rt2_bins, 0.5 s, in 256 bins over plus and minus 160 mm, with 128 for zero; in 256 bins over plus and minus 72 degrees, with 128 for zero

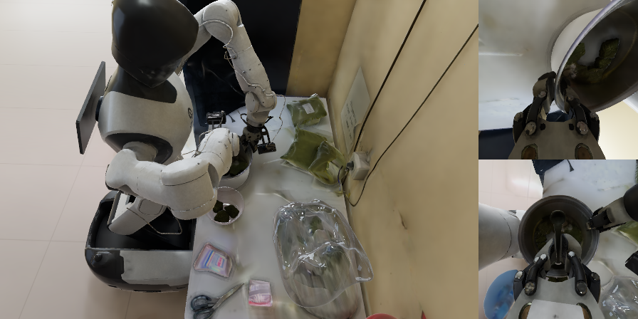R 231 32 202, -5 63 -77, 99 12 3, 14. L 328 88 109, -18 -19 -97, -87 -43 24, 7. Camera 311 -726 1147, -1 59 -81, 100 3 1

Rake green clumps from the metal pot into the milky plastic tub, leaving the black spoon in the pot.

0 128 146 85 116 127 135 255 128 128 128 128 128 128 255
